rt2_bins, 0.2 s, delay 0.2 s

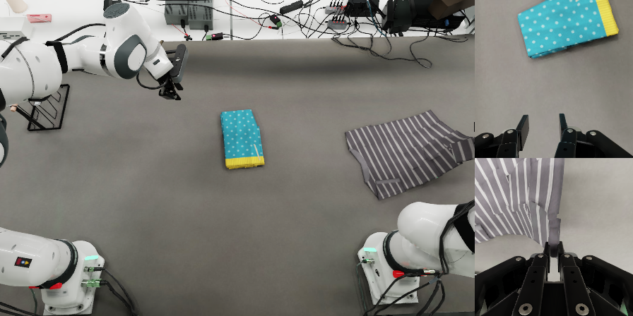R 337 -854 179, -34 4 -94, -6 -100 -2, 11. L 549 179 204, 0 -25 -97, -98 17 -4, 40. Camera -66 -7 1043, 39 -2 -92, -3 -100 1

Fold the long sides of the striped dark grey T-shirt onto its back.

0 128 119 115 129 129 128 255 128 128 128 128 128 128 142
